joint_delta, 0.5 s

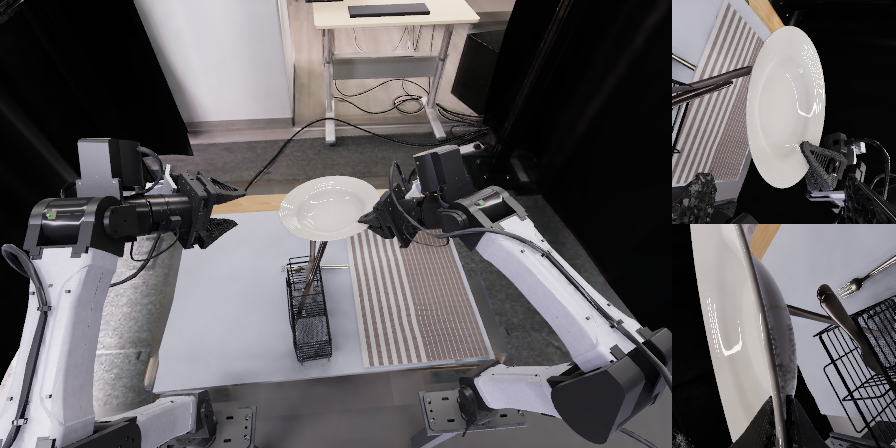R joints 23 73 76 -45 -27 74, 292 -74 306, 44 67 -60, -43 -43 -80, 7. L joints -2 70 92 -66 42 -56, 274 159 385, 51 -68 -53, 30 -43 85, 64. Camera -125 11 815, 63 -4 -78, -8 -100 -1

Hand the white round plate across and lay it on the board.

R528513540546513512493 L473477486550509441499
